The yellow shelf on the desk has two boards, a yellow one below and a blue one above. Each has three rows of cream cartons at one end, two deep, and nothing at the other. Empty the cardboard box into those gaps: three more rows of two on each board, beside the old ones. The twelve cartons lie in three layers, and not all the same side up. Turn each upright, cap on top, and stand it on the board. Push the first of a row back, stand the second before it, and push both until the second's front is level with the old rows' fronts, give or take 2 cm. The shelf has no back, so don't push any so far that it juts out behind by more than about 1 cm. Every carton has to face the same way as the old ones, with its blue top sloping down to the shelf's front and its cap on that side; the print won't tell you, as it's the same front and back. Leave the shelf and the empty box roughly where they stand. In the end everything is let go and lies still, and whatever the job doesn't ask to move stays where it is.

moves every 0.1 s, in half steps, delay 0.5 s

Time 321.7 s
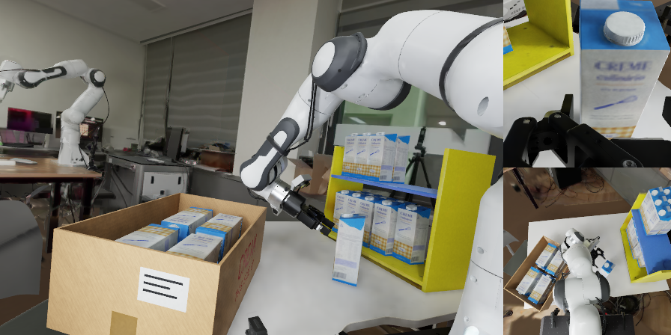C504 R573556454585540465461500408087e554454395

R553524497506494500500
R554524495508494501500
R554524495508494501500
R550520497508494501500
R546516498507494499500
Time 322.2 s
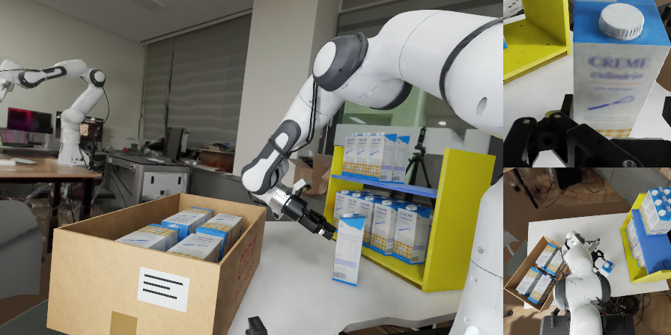C504 R575559451585539464462497407087e555454395

R533506501509494498500
R521498506509492498500
R512494511510492499460
R509492513510492499460
R507490515508494501460
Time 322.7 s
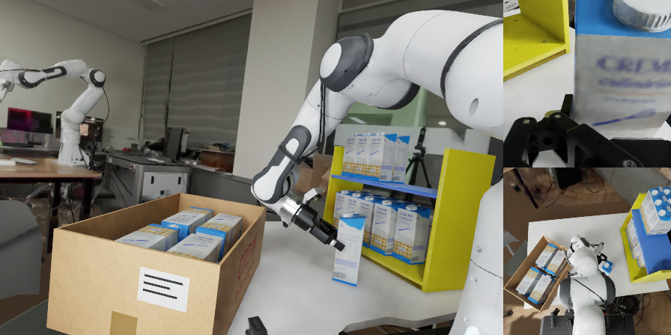C504 R584565448584540464462496407087e559453396

R509492508507496499460
R509492508506496498460
R509492508506496498460
R509494508505496496460
R511494509503498497460
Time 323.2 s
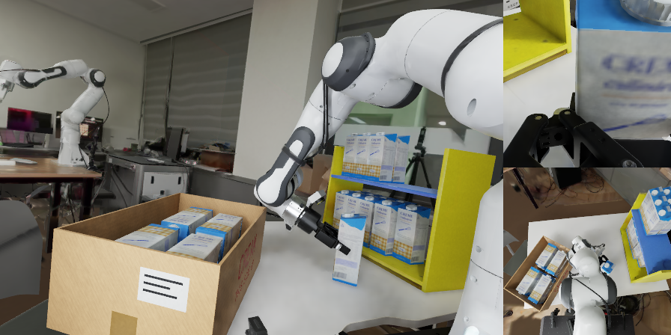C504 R586566448585540465463497407073e560453396

R508494509
R508494509
R505494506
R502496506
R487468503
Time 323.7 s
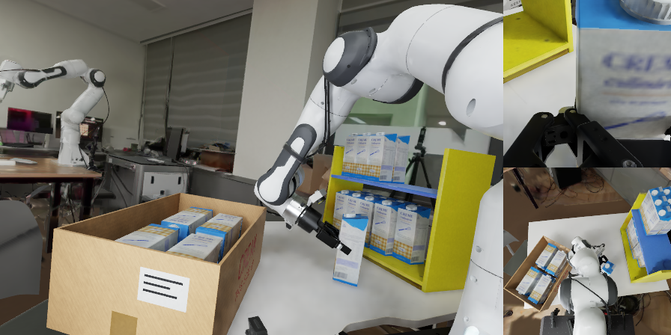C504 R586566448585542467465498406068e560450396

R476440502
R478406506499496498490
R485374505497494497490
R514382517496480495490
R542400527492468494490
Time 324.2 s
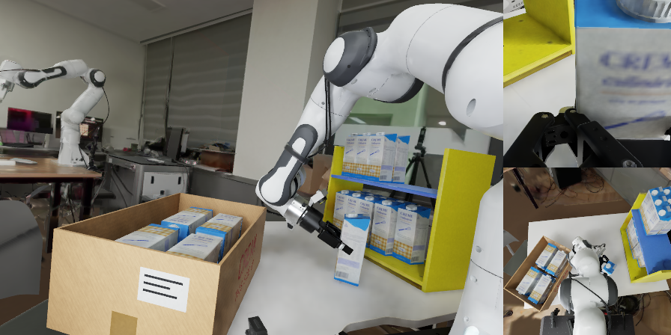C504 R587566449585541468465500406068e560450395

R563434536489456494490
R574464539489452494490
R559476526489464496490
R559480528489464496490
R558478537490460495490e511460480
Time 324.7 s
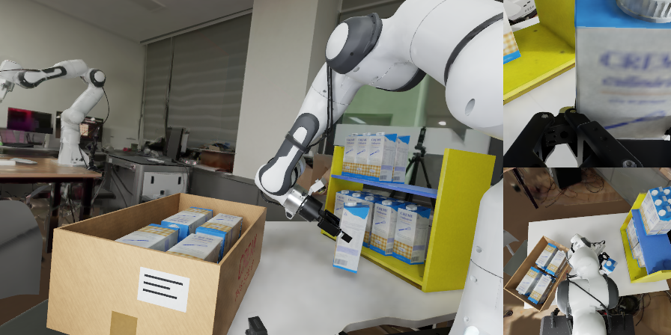C504 R587556453587542474470503405068e561444393

R546470534490466495490e509462479
R547468536492466494490
R541464536493466492490
R537464540495466494490
R526464530495476494490
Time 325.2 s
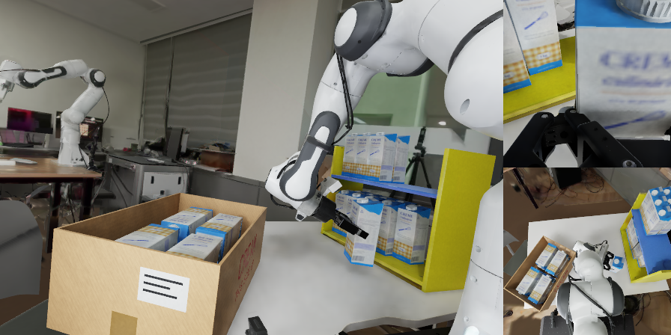C504 R600556461592539498497503400068e563437391

R522464526498480494490
R519464526499482496490
R518464527500484494490
R517464525502488496490
R517462525502490496490
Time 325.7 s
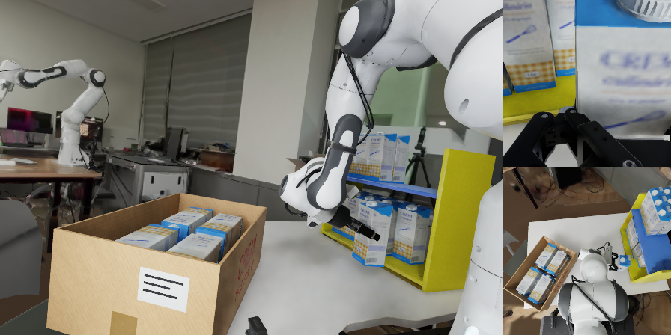C504 R610558467591537518519500402068e566434390

R514462525503490497490
R514462525503490497490
R514462525505490496490
R510460523505494496490
R504460520505498496490
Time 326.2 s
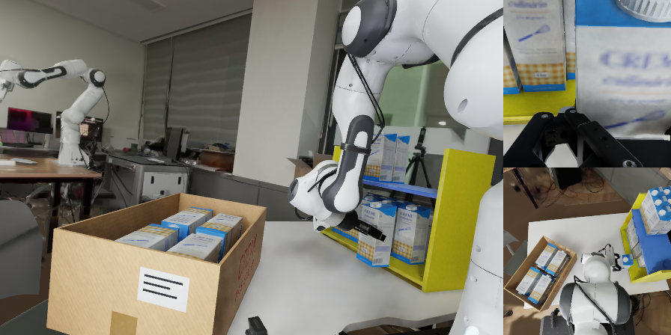C504 R614559470589537528531498405068e567433389

R500460518
R497460518
R497460518
R497458518
R499462517
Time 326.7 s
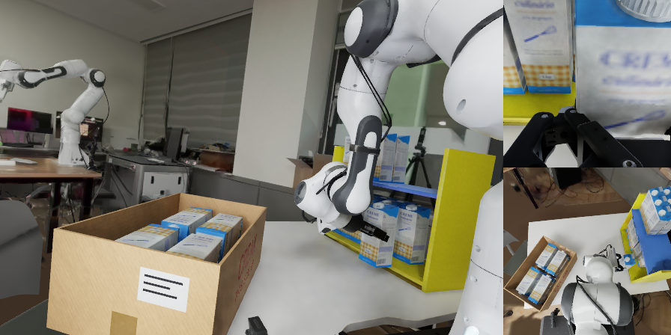C504 R617559472587536533537498407068e568433389

R499470511
R501482504
R502494499
R500504497
R500506497
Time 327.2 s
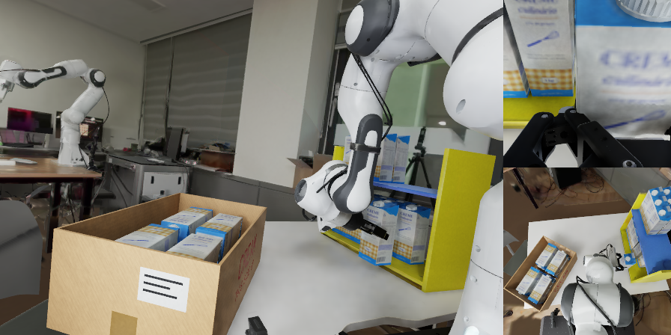C504 R617557473587536534537499407068e569432389

R502506499
R500506500
R500504500
R500504500
R500504500
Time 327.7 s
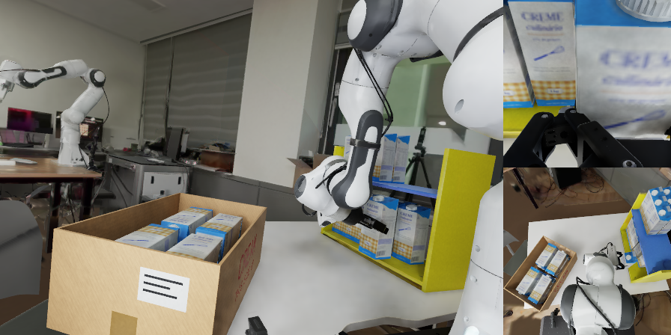C504 R617553474587535534536500407068e569430388

R519508510
R537512518
R560516533500500497490
R579520545
R565518544
R558522545
R551522543501496502490
R546522544
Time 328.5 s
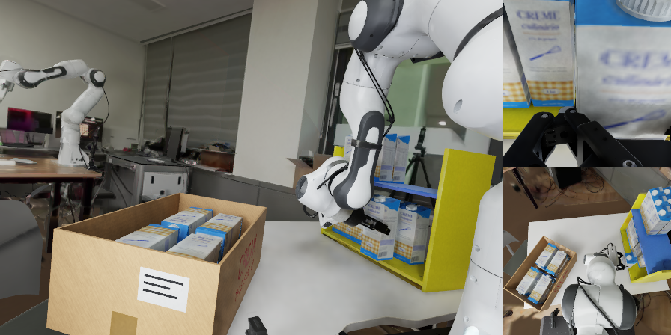C504 R619554474588534533536498407068e570431388

R548524543
R533522535
R522530529
R511538525
R504534523
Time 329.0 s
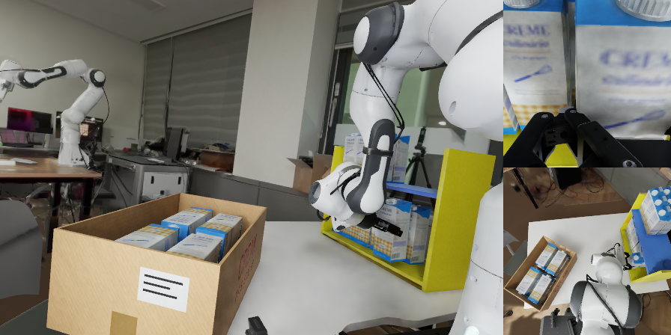C504 R632555478589532532535498406068e575435391

R500536521
R500534521
R501532520
R500532518
R497536515
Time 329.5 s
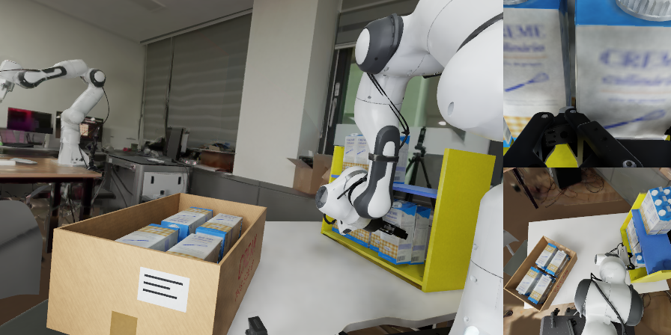C504 R637558481589531533535497406068e577438393

R496540514501496504490
R494542508501496504520
R493544504501496504520
R493544504501496504520
R491544502502498506514
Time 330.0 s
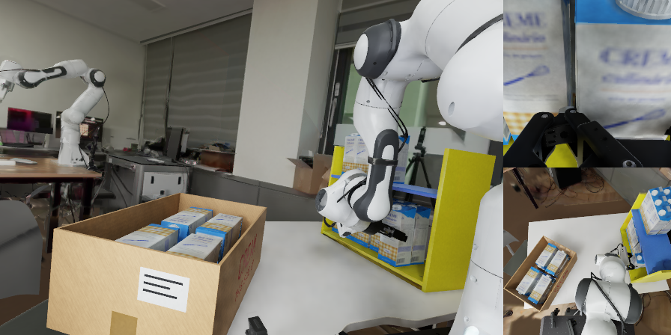C504 R638560481589531532535497406068e577440394

R489548499501498507505
R489550496501498507500
R489552496501498507500
R489552496501498507500
R490548498501498507500
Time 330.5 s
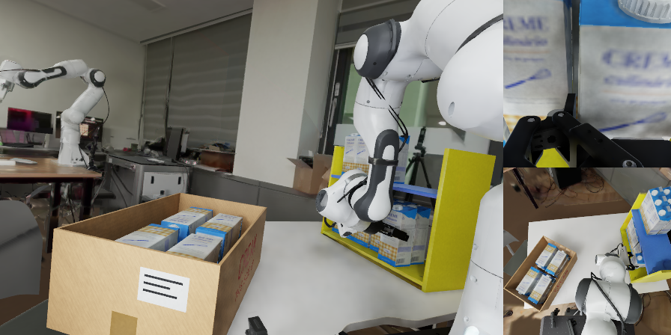C504 R638559482589530533536497407085e577440394

R493538501501498507500
R498522504
R501508504
hold
R500496500
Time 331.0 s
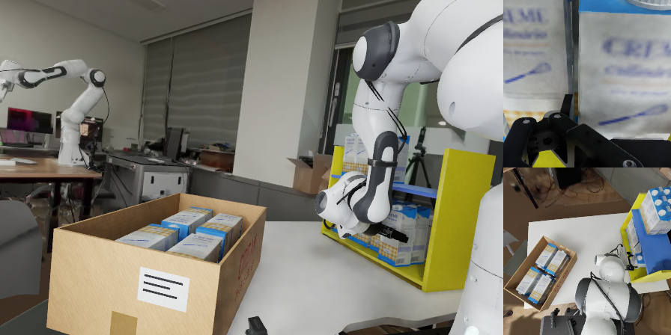C504 R637561481589530534536497407087e576441395

R500496497
R499496496
R499496496
R499496496
R499496496
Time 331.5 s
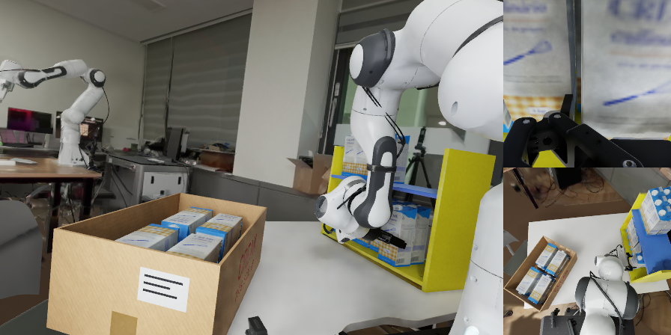C504 R637566482588532535537499407087e576444396

R499496496
R499496496
R499496496
R499496496
R499496496
R500498494
R500500494
R499500496
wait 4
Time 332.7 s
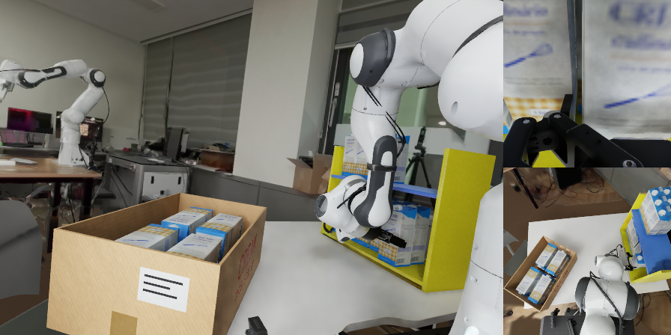C504 R637565482588532535537499407087e576443396

R482508489
R465516478
R440518467
R425516462
R437506467
R448502474503504497500
R460504479504504499500
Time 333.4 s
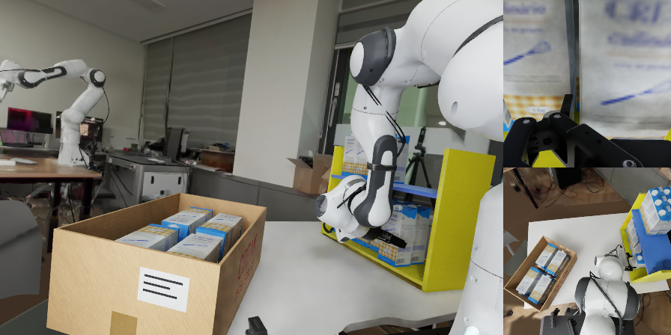C504 R636566481588533535537498407087e575443396

R484512487504504499460
R503522495506504498460
R520520501505504496460
R529522509505504496465
R538520517503504495475
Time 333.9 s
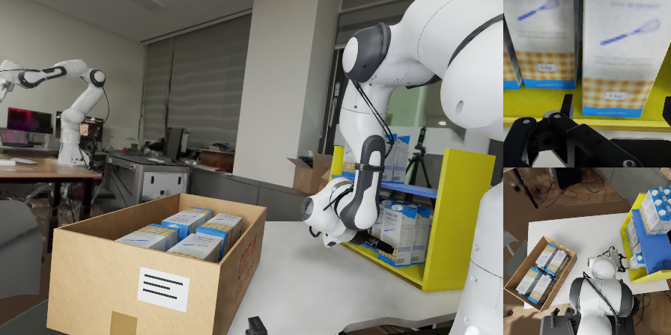C504 R623570476586536535539498408087e571443395

R544516523505504496485
R546516529505502496500
R545516530
R543516531
R542518533
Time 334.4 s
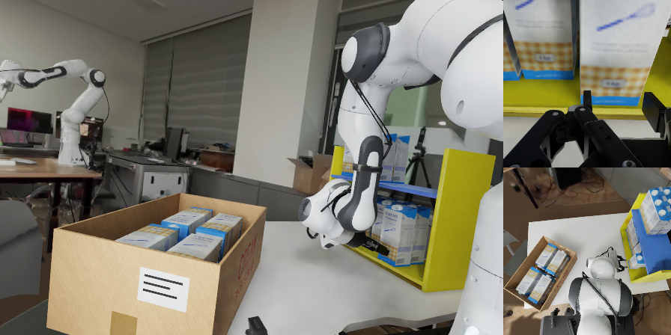C504 R622572475586537535538499407049e571443395

R547518536
R559518541
R568518545
R571518542
R569516540500498494500
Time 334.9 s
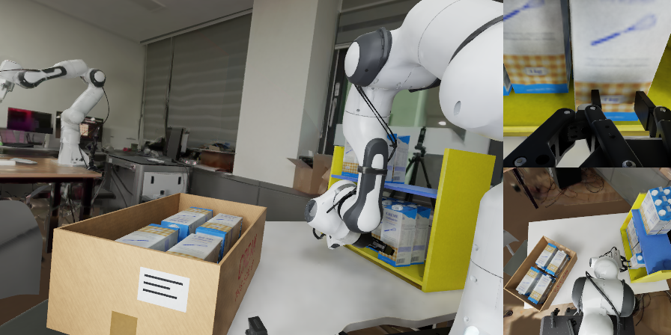C504 R628572476587536533535500406039e573445396

R564516537499498493500
R564516534499498493500
R564514534499498493500
R566514533499498493500
R567514535499498493500
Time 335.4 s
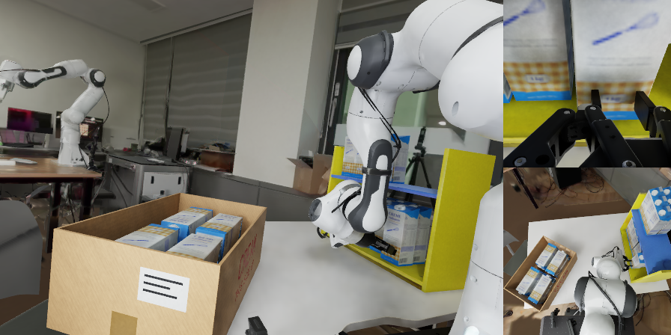C504 R631572479587537534536501407040e575445397

R568514533499500493500
R564514532499500493500
R559514528499500493500
R553514525499498493500
R551514522499498493500
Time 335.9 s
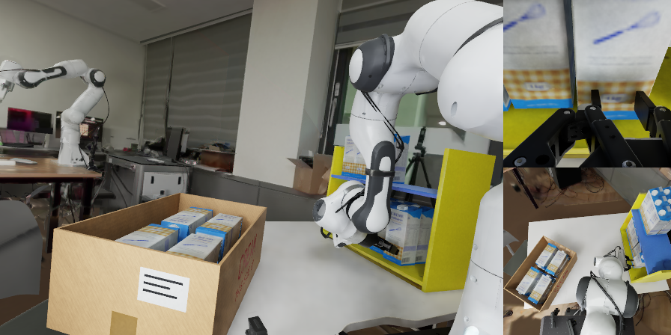C504 R634572481587537534536501407040e576446397

R548514522499498493500
R548514522499498493500
R548514522500500494500
R548514522500500494500
R548514522500500494500
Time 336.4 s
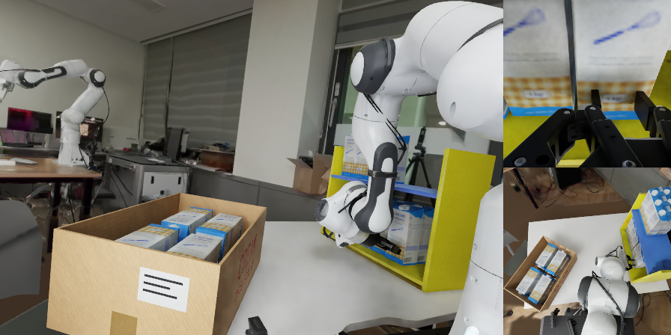C504 R637572482587537534536501407040e577447397

R527510513500500494500
R508504506500500494500
R482498497500500494500
R456490485500500494500
R441486477499500493500
R426474469500500494500
R420466463500500497500
R418462460500498500500
R440464464
R440460464497496505500
R439458466494494511500
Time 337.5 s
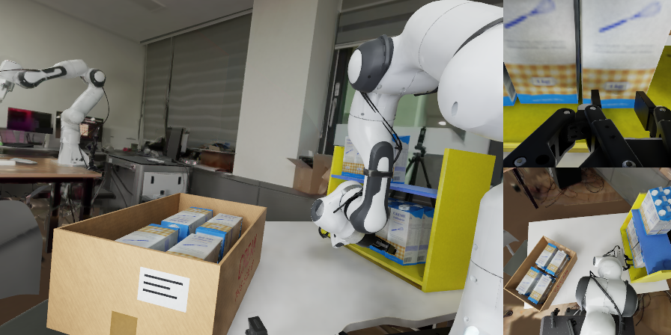C504 R631573481586537535538500407040e575446397

R429456464492490518500
R445464471492492515500
R443464470489488518540
R437464470486486520540
R428464469483484523540
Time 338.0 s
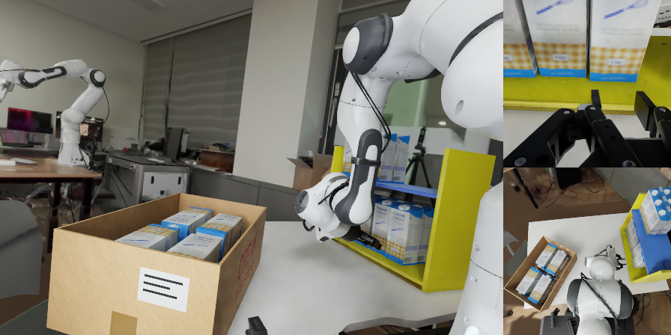C504 R615568476583540538541500409040e570439393

R423460469481482524536
R422458467481482524526
R424458468481482524517
R424460468480482525507
R424460468478482524500
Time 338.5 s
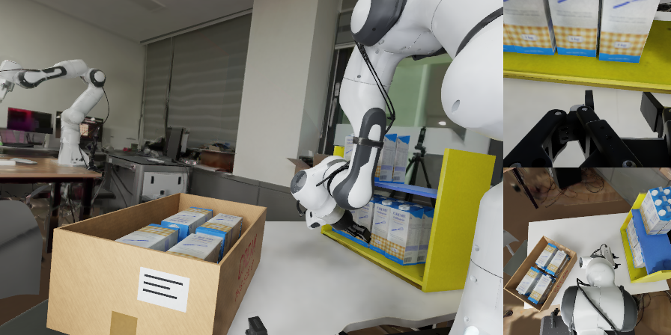C504 R602563472574552542549501413056e570427386

R427462471478482524500
R427462471477482522500
R425464472477480522500
R427466473477480522500
R424468473476480521500
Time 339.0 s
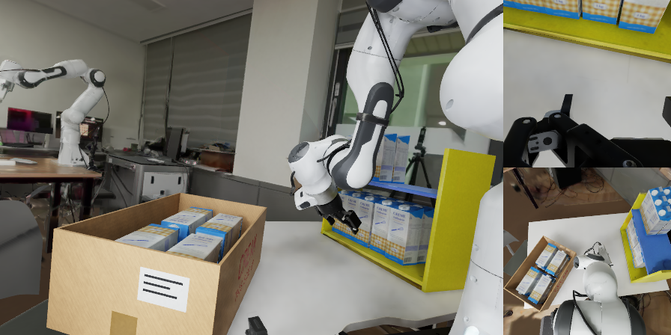C504 R585556468559568544559501420087e572417377

R424468473476480521500
R425470475477480520500
R424472473474480519500
R424474473474480519500
R425474475474480519500
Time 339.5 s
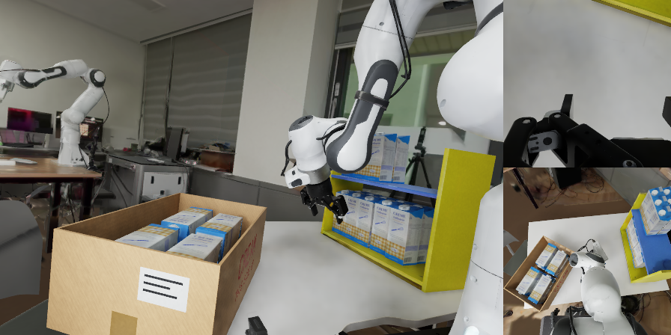C504 R568549463541582540569501428087e574409368

R424476476474478519500
R421476476473478518500
R425478478473480518500
R424480479471480515500
R422480480469480513500
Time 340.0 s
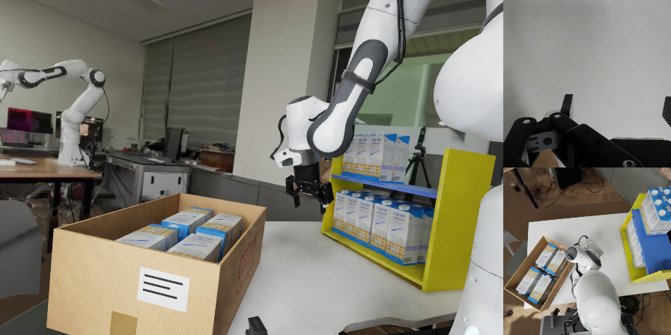C504 R551543458525592531577500437087e575406363

R422480483471480512500e492510515
R415484484469480513500e491516526
R411488482466478513500
R410492485466478513500
R403496486462478514500
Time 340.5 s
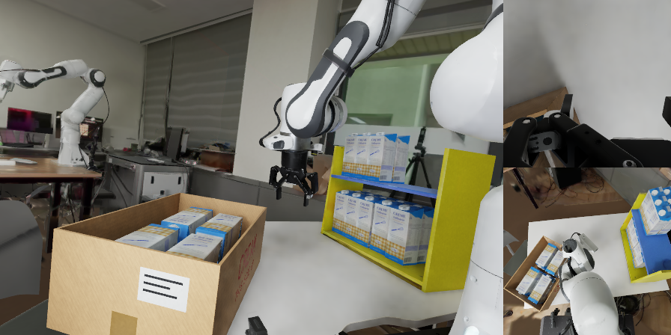C504 R535539452510598518585501448087e576404360

R400502486461478516500
R403504489462480514500
R397510488461480516500
R393512487459480514500
R399514487459480514500
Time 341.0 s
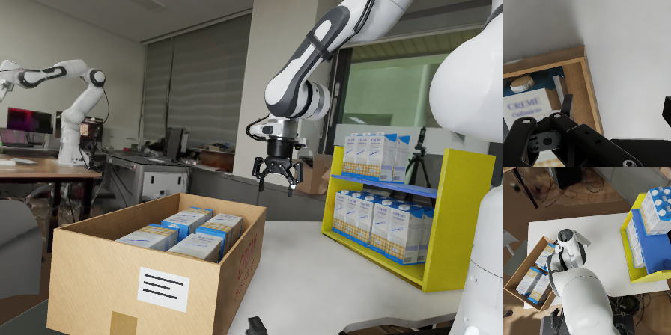C504 R521534447501600503591500459087e574405361

R402534487461482513500
R409552489462482511500
R420562490464484510500
R441572496472490508500
R462570501478494506500
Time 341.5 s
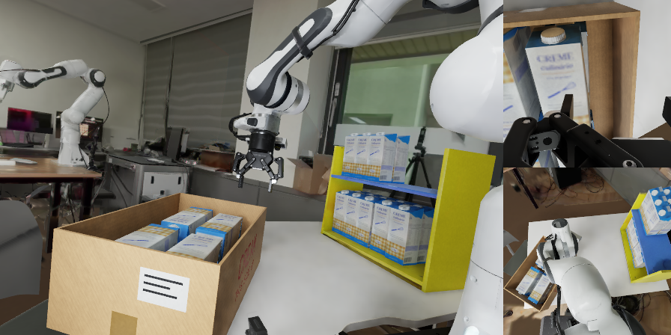C504 R505532442496599484596499472087e573411369

R481564506486496502500
R494556508490498501500
R499548508493498498500
R499542511
R498540513
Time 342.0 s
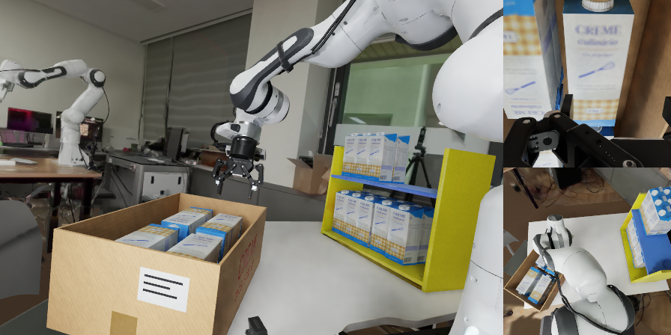C504 R492539438494595468598500481087e569421381

R498540513
R498542513
R496544514
R496540514
R496534514
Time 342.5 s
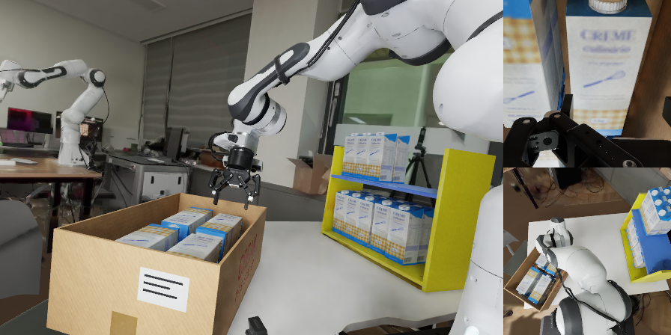C504 R491546437493593464598500481087e569426385

R495528515
R496524517
R496524517
R498522513
R498516507
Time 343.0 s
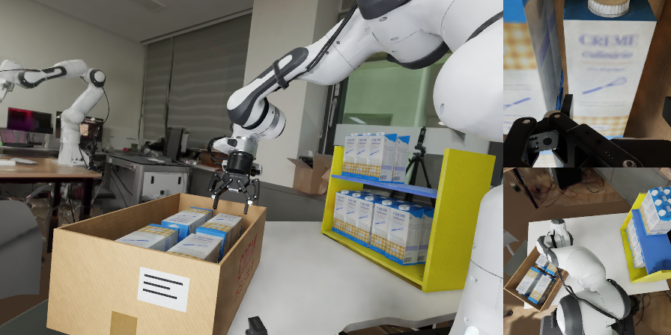C504 R491549436493593463598500481087e568428386

R498508504
hold
R502496499
R503494497
R505494496
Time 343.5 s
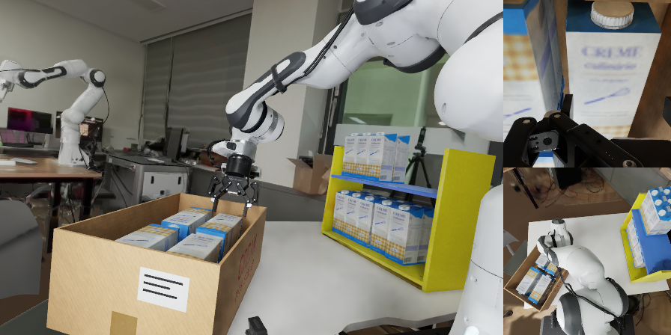C504 R490552438494593464598500482087e567430387

R506496495
R506496495
R505496496
R505496496
R503496497
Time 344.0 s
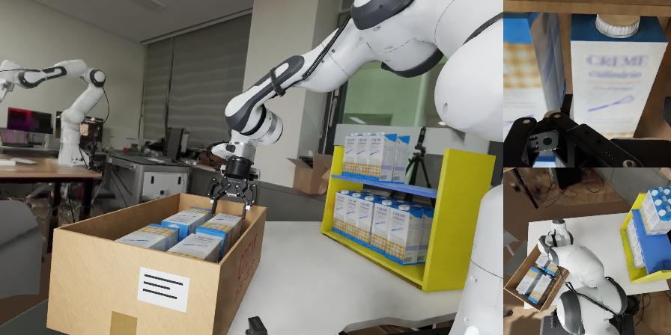C504 R490553439493593463598500482087e567432388

R503496497
R502496499
R502496499
R502496499
R502496499
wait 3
R502502496
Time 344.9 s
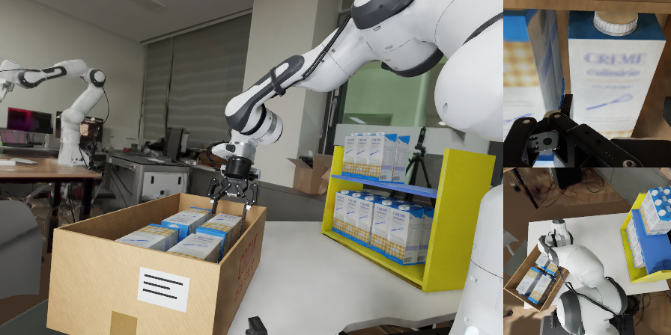C504 R490552438494593463598500482087e567431388

R502502496
R495500494
R489498494498498501500
R485496492
R486496493
R489498496
R492498499
R494498500
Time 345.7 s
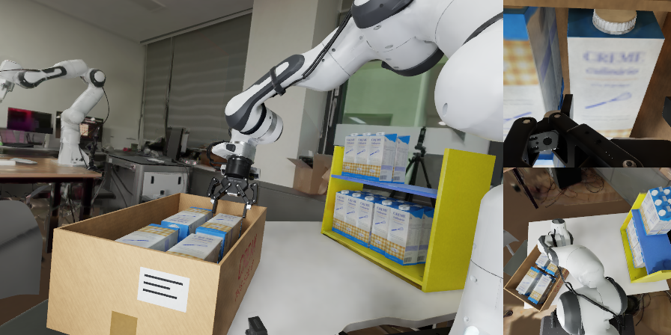C504 R490552438494593463598499482087e567431388

R494498500
R494498500
R494498500
R494498500
R496498501
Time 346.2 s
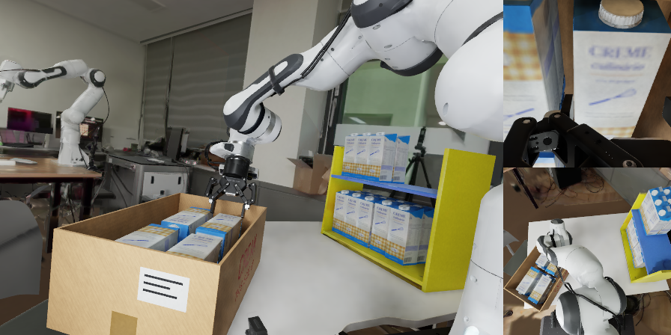C504 R489552437494593463599499483087e566431388

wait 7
R498512494
R500522487
R499538480
R496552474
R493566474
R492574475
R493574480506502500500
R497570484507502499500
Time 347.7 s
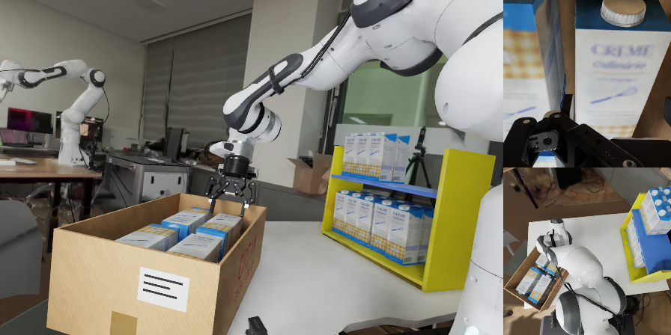C504 R489552437494592462599499484087e566432388

R499552493507502499500
R503534500509502498500
R504522507509502498460
R505516509509502498460
R507516508509502498460
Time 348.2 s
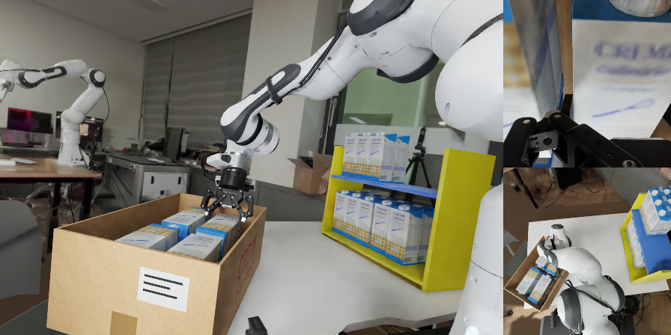C504 R488561431493591460599500484087e566435390

R508518503507500496460
R510520502507500496460
R510520502507500496460
R510520502507500496460
R508522501507500496460
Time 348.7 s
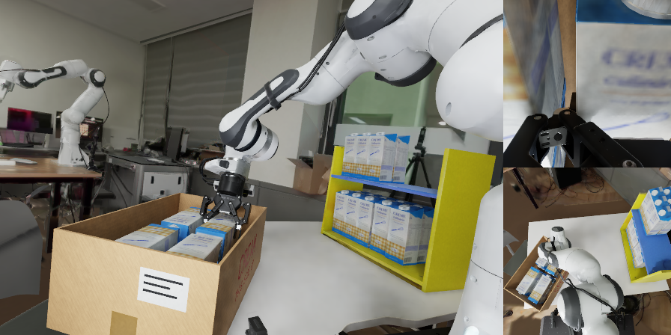C504 R487564430492591460599501483073e565436390

R508522501507500496490
R508522501507500496490
R508522501507500496490
R508522501507500496490
R508488506507500496490
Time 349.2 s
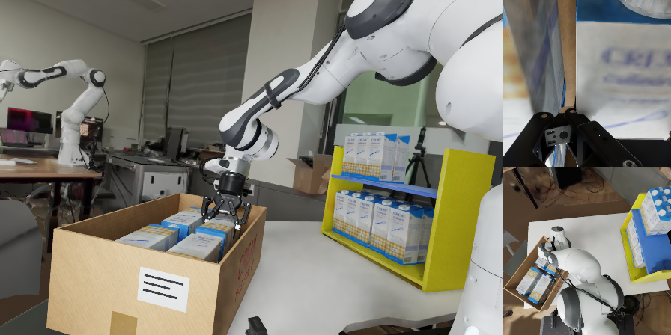C504 R487564431492591460599501483068e565435390

R506456510507500496490
R508422512507500496490
R508388509507502496490
R507358508505502496490
R507338505
R511334501505502496490
R514338501506504498490
R528340502510508496490
R541342504515510495490
R577352507528518492490
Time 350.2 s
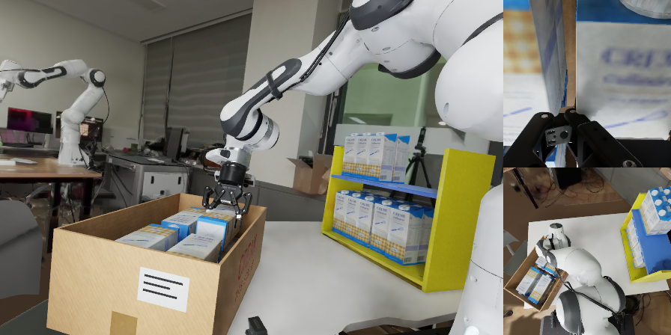C504 R487554432493592461599501484068e566431388

R610362508538524489490
R598400500532520488490
R599426501535522488490
R594444501536522487490
R592452508539524490490
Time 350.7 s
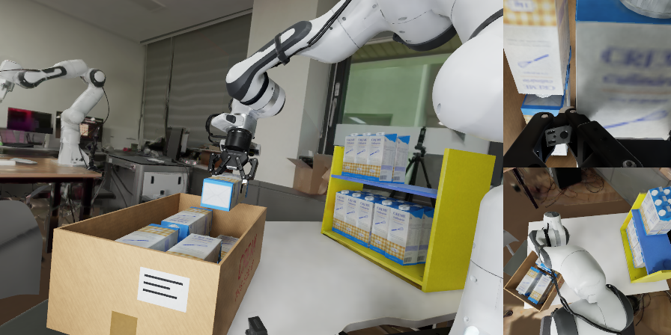C504 R488530434492593464598501482068e569419378

R601456513542526487490
R608458518544526486490
R606460519544526486490
R608464521544526483490
R610468524545526482490
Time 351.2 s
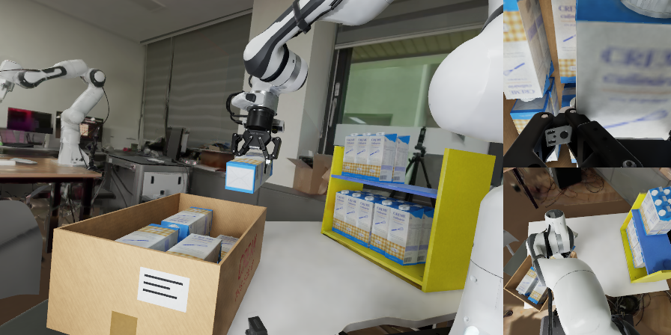C504 R504517436495598479596499472068e573405361

R607470526545524482490
R610474529545522479490
R611478531545522479490
R607478532545522479490
R607482532544520478490
